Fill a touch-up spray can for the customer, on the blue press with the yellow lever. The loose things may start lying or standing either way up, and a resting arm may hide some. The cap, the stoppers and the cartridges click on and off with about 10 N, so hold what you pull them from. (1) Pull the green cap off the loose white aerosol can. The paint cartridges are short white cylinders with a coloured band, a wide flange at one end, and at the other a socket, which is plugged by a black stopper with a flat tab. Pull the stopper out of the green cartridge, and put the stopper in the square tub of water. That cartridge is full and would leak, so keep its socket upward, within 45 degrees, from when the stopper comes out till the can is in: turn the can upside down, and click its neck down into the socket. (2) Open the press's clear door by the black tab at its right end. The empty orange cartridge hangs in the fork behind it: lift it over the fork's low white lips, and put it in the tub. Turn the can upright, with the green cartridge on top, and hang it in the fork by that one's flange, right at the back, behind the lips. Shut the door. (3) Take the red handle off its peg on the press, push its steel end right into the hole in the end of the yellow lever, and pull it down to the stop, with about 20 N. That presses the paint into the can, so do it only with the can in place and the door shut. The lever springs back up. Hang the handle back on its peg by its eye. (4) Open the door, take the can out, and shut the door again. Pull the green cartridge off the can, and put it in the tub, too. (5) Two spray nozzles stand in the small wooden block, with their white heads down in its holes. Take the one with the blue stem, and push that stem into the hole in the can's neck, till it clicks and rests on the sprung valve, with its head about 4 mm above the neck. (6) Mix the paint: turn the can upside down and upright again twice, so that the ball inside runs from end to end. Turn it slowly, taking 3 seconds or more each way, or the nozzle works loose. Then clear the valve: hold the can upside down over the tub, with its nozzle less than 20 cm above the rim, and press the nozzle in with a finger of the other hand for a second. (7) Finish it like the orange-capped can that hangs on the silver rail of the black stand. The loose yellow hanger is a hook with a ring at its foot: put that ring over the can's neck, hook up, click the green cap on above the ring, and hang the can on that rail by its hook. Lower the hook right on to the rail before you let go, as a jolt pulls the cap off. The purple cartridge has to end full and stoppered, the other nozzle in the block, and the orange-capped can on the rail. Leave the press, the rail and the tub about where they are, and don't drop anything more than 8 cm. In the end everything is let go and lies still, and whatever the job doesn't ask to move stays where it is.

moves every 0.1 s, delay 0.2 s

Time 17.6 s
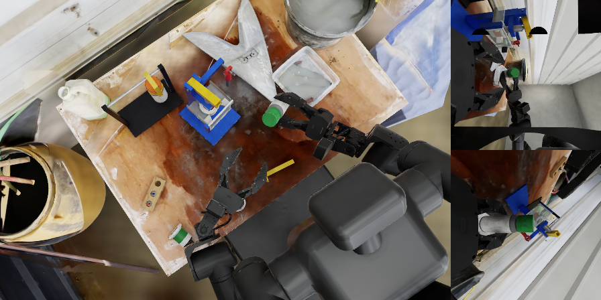C584 R539768320416525547518430569050e673746253 L524753280551505586586501449075e524755147

R487499482491496505490
R484502474487495507490
R488500481491496505490
R490501482492496504490
R489501478490495505490
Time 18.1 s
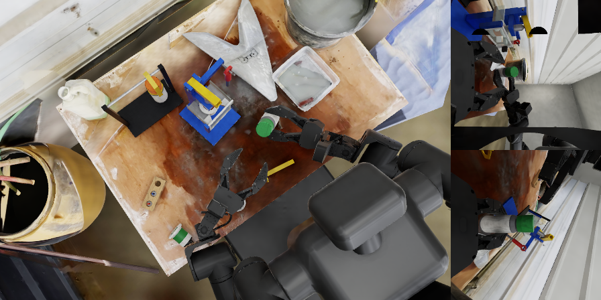C584 R531770308410525535518449584050e670748250 L524753279551505586586501449075e523755146

R490503478490495505490
R493502483492496504490 Le495499499
R496502486494497502490 Le494499499
R497500488496497502490e502499503
R497500489496497502490e502499504
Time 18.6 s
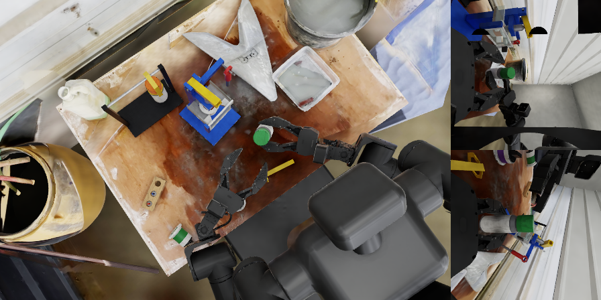C584 R527773298406524523513465593050e668749249 L524753279551505586586501449075e522754146

R498500491497498502490
R498498492498498502490
R498499493497498502490
R498500492497498501490
R498500493498498501490
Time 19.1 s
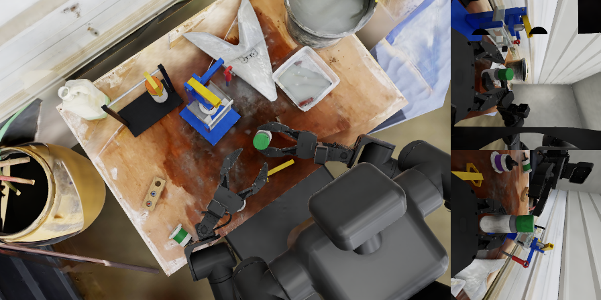C584 R526774294405524518511471595050e669749250 L524753279551505586586501449075e521754146

R499498495
R499497498
R499497499
R499497499
R499496499
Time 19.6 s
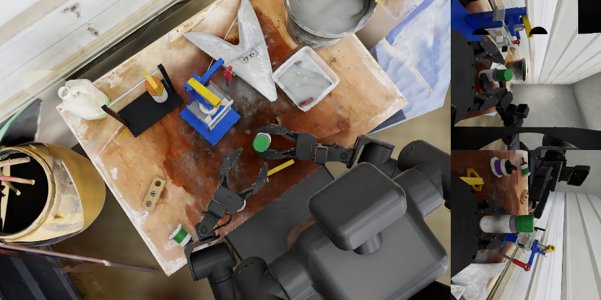C584 R526775292404524515509474596050e669749250 L524753279551505586586501449075e521754146

R499496499
R499496499
R499496499
R499496499
R499496499
R499496499
R499497499
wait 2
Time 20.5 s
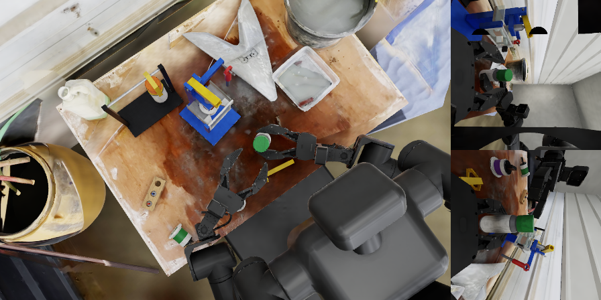C584 R526774292404523515509474596050e669749250 L524753279551505586586501449075e521754146

hold
L505502509
L509503516
L507501512
L506500510
L506501511
L506500510
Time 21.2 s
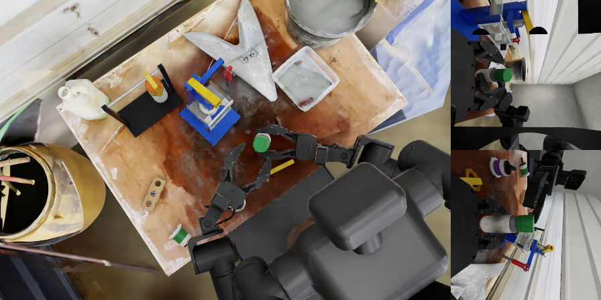C584 R526774292404523515509474596050e669749250 L527754284551505586586501449075e521756149

L504500508
L503501506
L503501506
L503501506
L503500506
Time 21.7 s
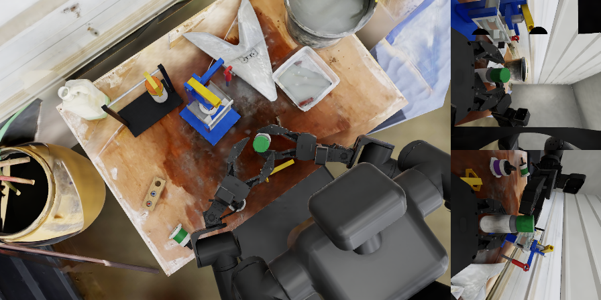C584 R526774292404523515509474596050e669749250 L530754288551505586586501449075e520759152

L503500507
L501500504
hold
L499500501500500500460
L499500501500500500460
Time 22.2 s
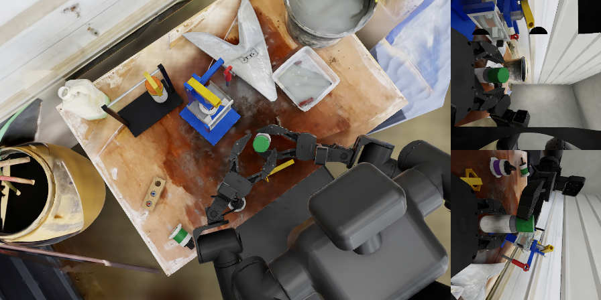C584 R526774292404523515509474596050e669749250 L531754290551505586586501449075e520760154

L500500501500500500460
L500500500500500500460
L500500500500500500460
L500500500500500500460
L500500500500500500460
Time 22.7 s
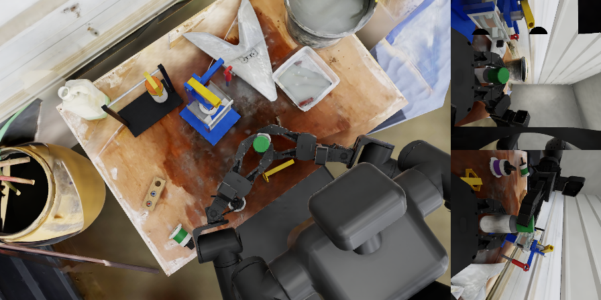C584 R526774292404523515509474596050e669749250 L531754290551505586586501449045e520760154

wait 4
L499494499
L498488497
L497482496
R502504501 L497480496
R502506503 L498484498
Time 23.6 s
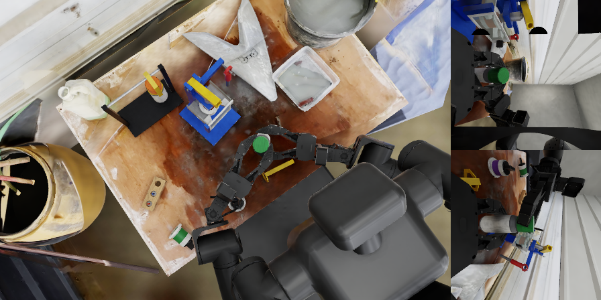C584 R525773291404522515509474596050e669749250 L531753290551506586586500449045e520760154

R501502501 L500496499
hold
hold
L500498500
L500498500
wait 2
R502501503496499502490 L486502504499504500490
R504503507492498505490 L472505508498508499490
R505505510492499504490 L465506512499506500490
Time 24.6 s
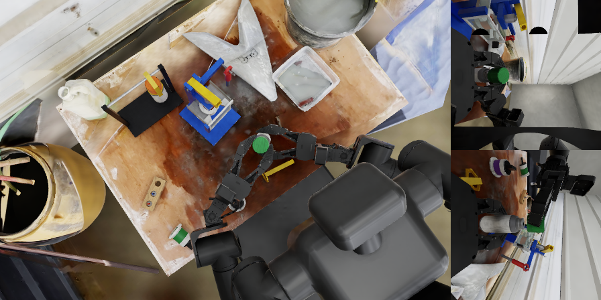C584 R526774292404522514509476597050e669749250 L530749289553505585585500447045e518760154

R504506510493499503490 L471515509498505500490
R503505509493498504490 L475525505496505501490
R503507510492498505490 L475529503496505501490
R502505507495499503490 L484518502498503500490
R502513506497499501490 L490522499496501501490
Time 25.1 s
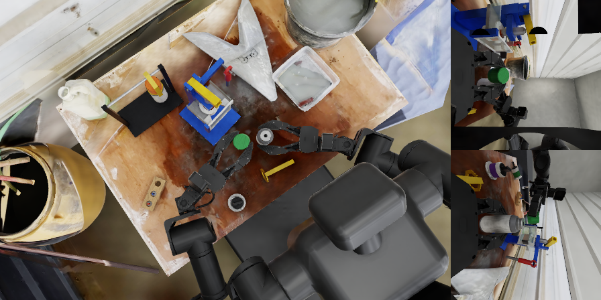C584 R528777295402516508507492599050e668750252 L516756291563509577578497437045e506763163

R501520504496498502490 L493530494495501503490
R502526506495499502490 L492536493494500503490
R500516504497500502490 L496524495496500501490
R499512501 L501524496496496503490
R498512499 L505532496495493506490
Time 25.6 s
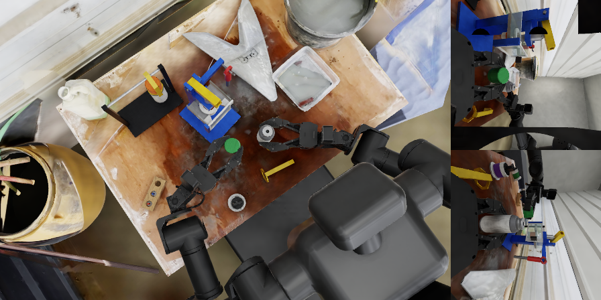C584 R529785298401513505505499600050e666752253 L511769290564516575577495436045e503762164

R499515499 L510535494494493506490
R499510499 L510533499495492505490e523501491
R498507499 L511533504496492504490e525504497
R498505499 L511533506497492504490
R498502499 L507521503498496502490
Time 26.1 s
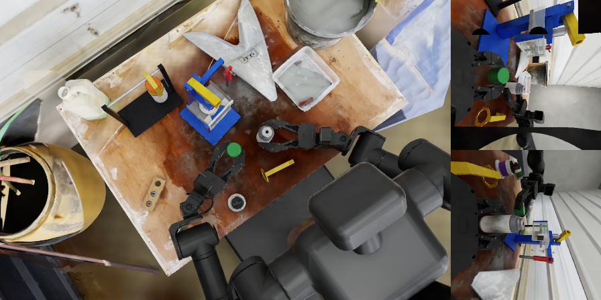C584 R529791299401513505505500600050e663754253 L512786289550529581585499448045e510761159

R498502499 L505517500
R498502499 L501521502500499501490
R499502498 L501520501
R499501498 L502512500
R499501498499499500526 L500506501
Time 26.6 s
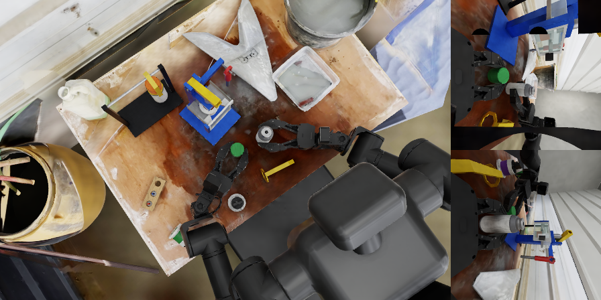C584 R529793299401512505505500600050e662755253 L514797291544533583588501453045e515763159

R499501498499499500526 L500503501
R499501499500499500523 L500501501500500500530
R499502499500499500511 L501501501500500500530
R499502499 L501501500500500500526
R500502499 L500501500500500500512
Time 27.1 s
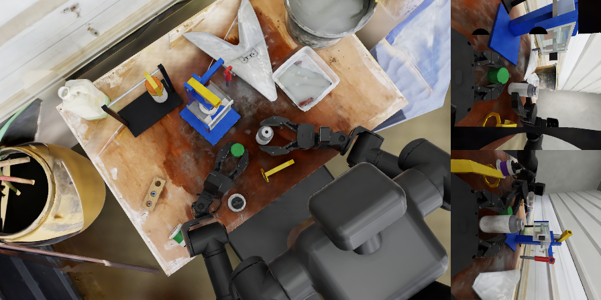C584 R529793299401512504505500600073e662755253 L515800291544533583588500453055e515763160

R500501498
R499501498
R499501498
R500502498
R500502499
R500502499
R504500498 L500499499
R508499498 L499498498
R510498498 L497496494
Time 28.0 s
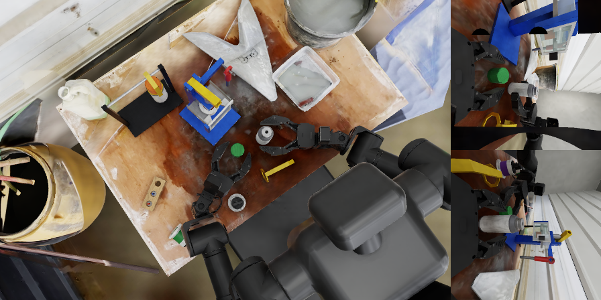C584 R529792299401511504504500600074e662755254 L515800291544533584588500453074e515763160

R509498498 L496494492
R508499498 L496494492
R507500499 L497495493
R506500499 L498496494
R506499499 L498496494
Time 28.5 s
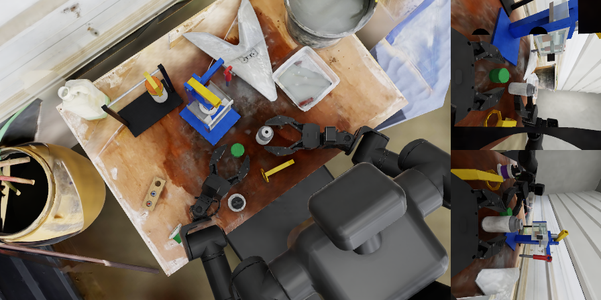C584 R533791298401511504504500600074e665753253 L513798288544533584588500453074e515762158

R506499498 L498496494
R506500498 L497496495
R503501499 L499497497
R501502499 L500499498
hold
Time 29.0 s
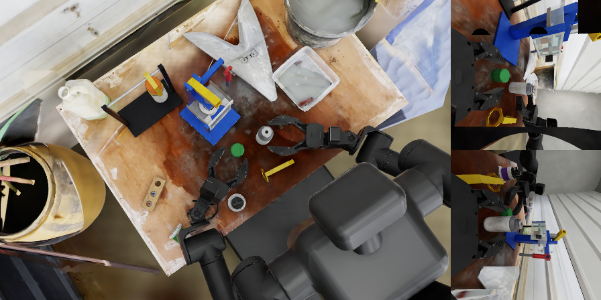C584 R535790298401511504504500600074e668751253 L512796286544533584588500453074e514760155

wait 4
R514490497 L488490492500505505505
R527479495500498500500 L476480484499509511505
R519471492501495500500 L473482488499509514500
R505468490501494500500 L482489492500509514500
R499474493501495501500 L489495496500506510500
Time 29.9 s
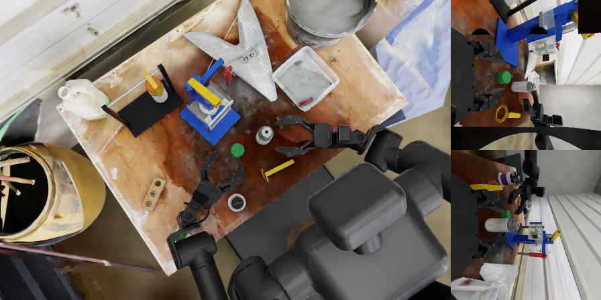C584 R541784297401511502502500600074e673746253 L507791281548538579584508446077e508758153

R495476492501495502500 L491496496500506510500
R490472491501494502500 L492497493500508513500
R490475493501494501500 L493496495501506511500
R489474494502494501500 L495497494501507510500
R486470492502493502500 L494499492500508512500
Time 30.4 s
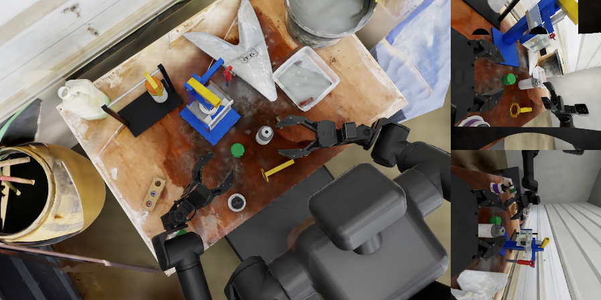C584 R540771293401510493492499600074e677741257 L501789277549548573573523436078e498754153

R488474493501495503500 L494498495500506510500
R494488498 L496498492500507512500
R498497499 L495499488500509515500
L495499485500511516500
L496500484500511516500
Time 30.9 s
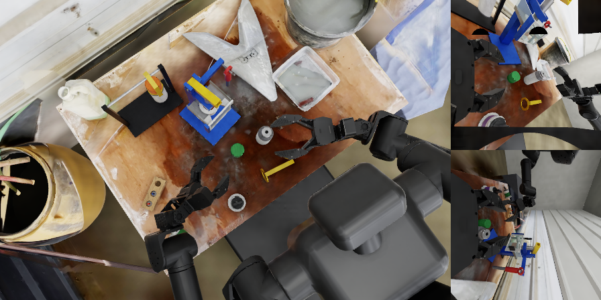C584 R535761290401507484484497599074e677742263 L499789274547558567558536427078e492750151

L496500484500510516500
L496500483500510516500
L496500481499511516500
L496500480499511516500
L496500480499511516500
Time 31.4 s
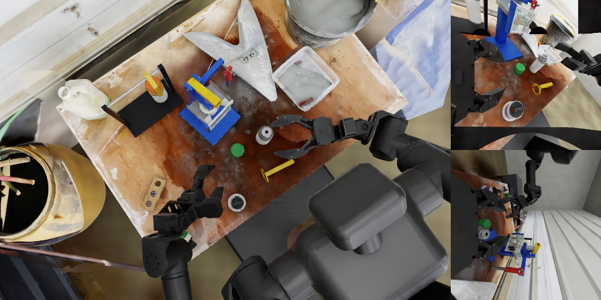C584 R535761290402507484484497599074e677742263 L496789264539572557527550418078e486741147

L495500478498511515500
L494499477498511515500
L493500477498511516500
L493499476497511516500
L492499475497510515500
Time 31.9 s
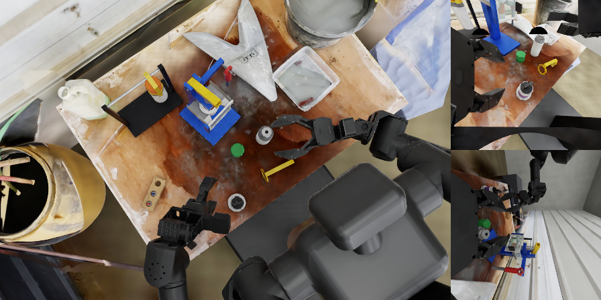C584 R535761290402507484484497599074e677742263 L494789254529583548498551414078e484735143

L491498474497510515500
L490498473496510515500
L487498472495510515500
L485498471495510515500
L483498470495510516500
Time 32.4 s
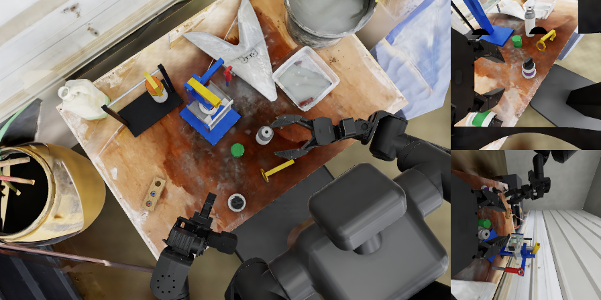C584 R535761290402507484484497599074e677742263 L489788240512592538467540414078e487730138

L482497470494510515500
L489498482496505509500
L486499483497504508500
L482499478496506510500
L482499479495505510500
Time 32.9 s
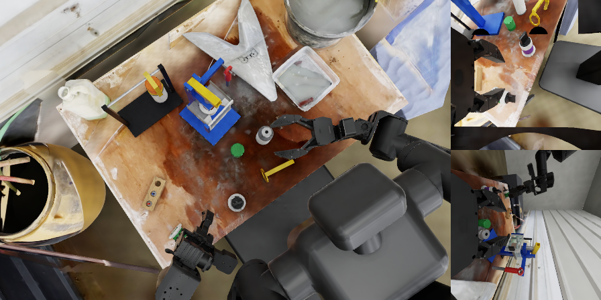C584 R535761290402507484484497599074e677742263 L481787226493596528445520419078e491726133

L485502485496503507500
L487505489498502505500e507504499
L488505491498501504500e507505499
L490504494499501503500
L492504495499501503500
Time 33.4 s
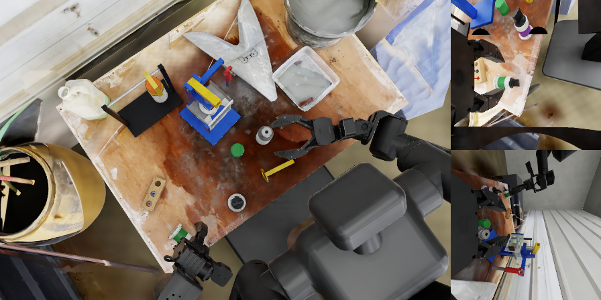C584 R535761290402507484484497599074e677742263 L474788217482596523437507423078e495725131

L493503495
L494503496499500502500
L493503496499500503500
L494503496499501502500
L496502497
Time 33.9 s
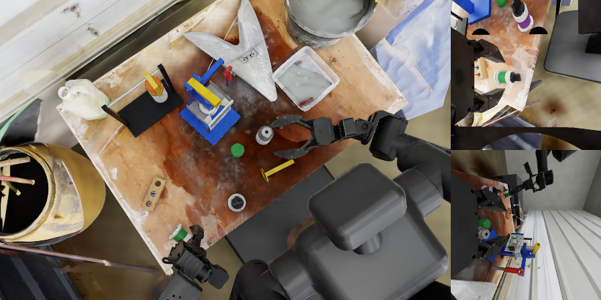C584 R535761290402507484484497599074e677742263 L470790215478595521435502424078e496726131

L496501498
L498501499
hold
hold
hold
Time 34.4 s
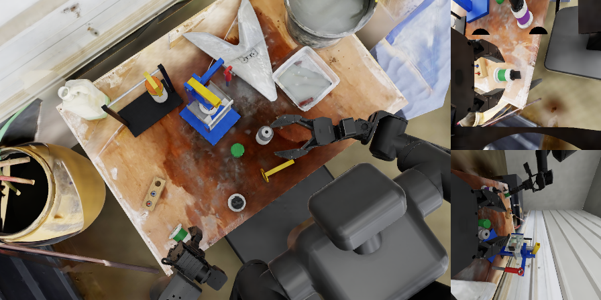C584 R535761290402507484484497599074e677742263 L468790214477595521435501424078e497726131

L498510502
L497518503
L500514503
L500511503
L498511503
L498511503
L498509503
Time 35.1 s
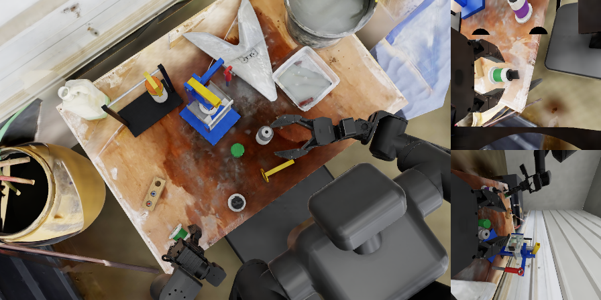C584 R535761290402507484484497599074e677742263 L467796214477595521435500424078e497728132

L498506502
L498505502
L498506502
L498506502
L498506502
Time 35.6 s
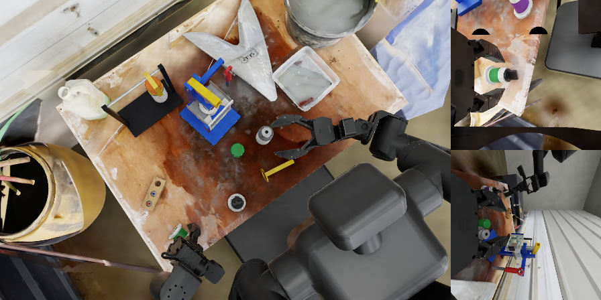C584 R535761290402507484484497599074e677742263 L466801215477595521435500424078e496730133

L499504502
hold
L499500501500499501460
L499500500500499501460
L500499501500500500460
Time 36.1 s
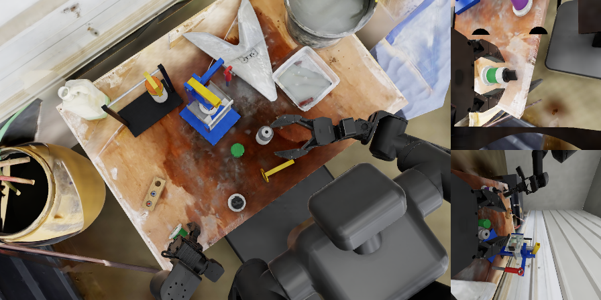C584 R535761290402507484484497599074e677742263 L466803216477595521435501424078e496731134

L500499501500500500460
L500500501500500500460
L500500501500500500460
L500500501500500500460
hold
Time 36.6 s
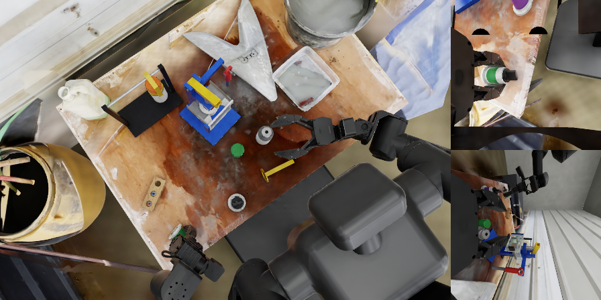C584 R535761290402507484484497599074e677742263 L466803216476595520435500424046e495731134

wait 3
R507498499501498502465 L498485506502498496490
R515497499502497504465 L497472511504496493490
R517500500502498503473 L491469511505495495490
R505500497501498503489 L494473515506494491490
R494498494502497504500 L495475520508492488490
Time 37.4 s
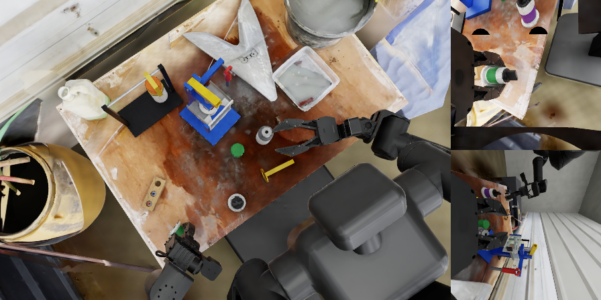C584 R538759289402503481481495598046e678741263 L466795219483596523438508422046e492729135

R483498494501498503500 L495478521508490488490
R476498495 L498481521508490487490
R484498497 L501484522508491486490
R495497498 L502486522508490486490
L504488521507490486490
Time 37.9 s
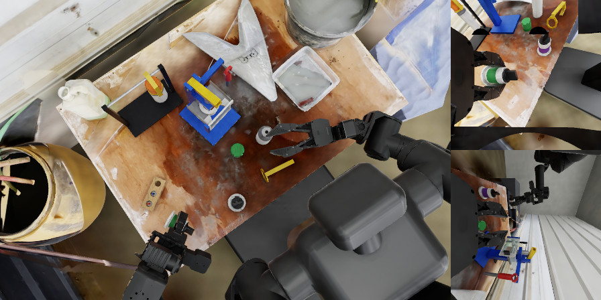C584 R533759286402500478478493597040e674745263 L466784230501593536455532417046e486726137

L507490521507491486490
L508491521507491486490
L510492520506490486490
L511493521506490486490
L513494521506490485490
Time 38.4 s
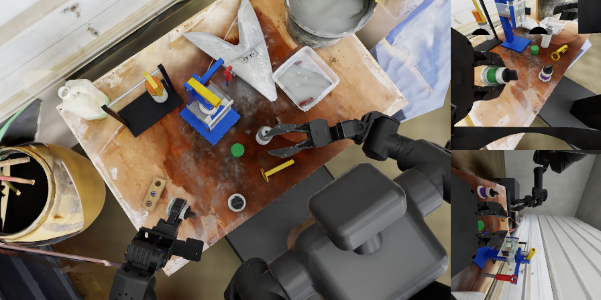C584 R532758286402500478478492597040e674746263 L470778241517585549482552417046e484727138

L515495521505490485490
L516496520505491485490
L519496521506491485490
L519497521505491484490
L522497521505491484490
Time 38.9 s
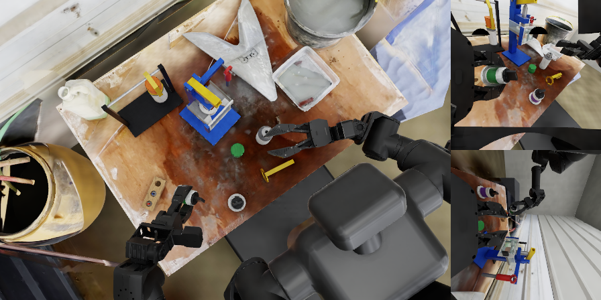C584 R532758286402500478479492597040e673746263 L476775252528573562513561422046e486731139

L522498521505491485490
L525499521504491484490
L526499521504491484490
L528499522505492484490e518519504
L529499522505492484490e520521505
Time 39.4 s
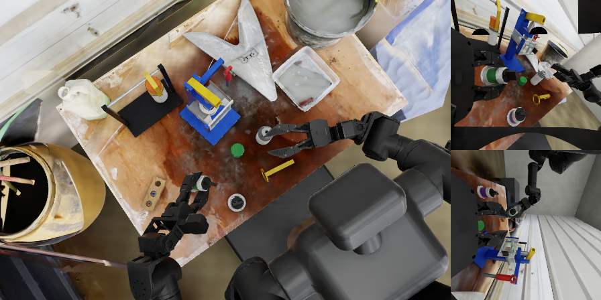C584 R532758286402500478479492597040e673746263 L487774263535558573544559432046e491737140

L530498522504492484490
L532499522504492484490
L521498514503495490490
L522499512503495491490
L526498518504493488490
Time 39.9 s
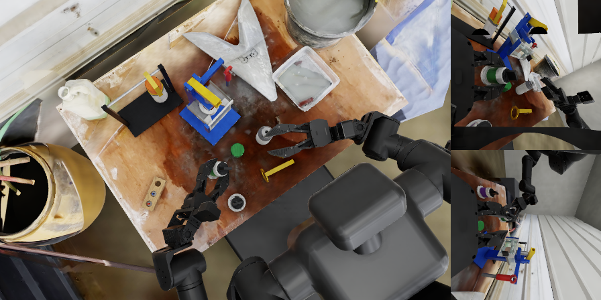C584 R532758286402500478479492597040e673746263 L500775274537543582568548445046e501745142

L524499514502495490490
L522498514503495491490
L525496517504493490490
L526498515503494491490
L516497508502497495490
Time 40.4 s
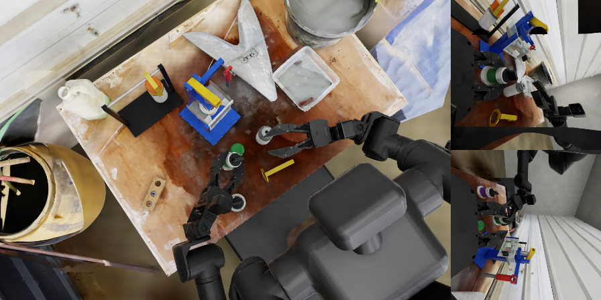C584 R532758286402500478479492597040e673746263 L509775281534533588580538454046e509750143

L511496507502497497490e516505503
L511494509503495497490
L513493508503496497490
L511495506502497498490
L508496505502497498490
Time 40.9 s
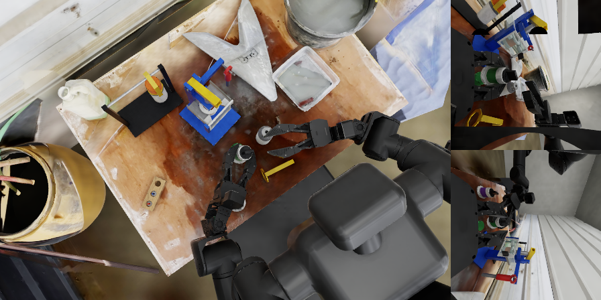C584 R532758286402500478479492597040e673746263 L518774287528526592588531464046e519754145

L507497504502497498490
L506497504
L507496504501498499490
L506495505502498499490
L505496503502499498490
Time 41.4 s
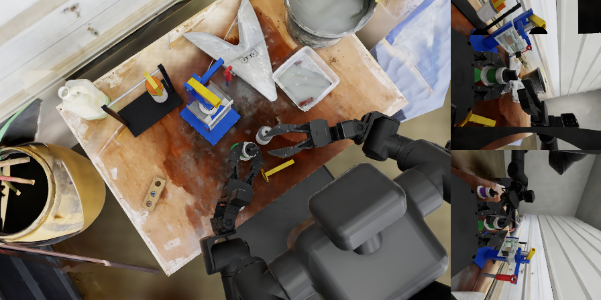C584 R532758286402500478479492597040e673746263 L522773289525523594590530469046e523754146

L502498502
hold
hold
hold
hold
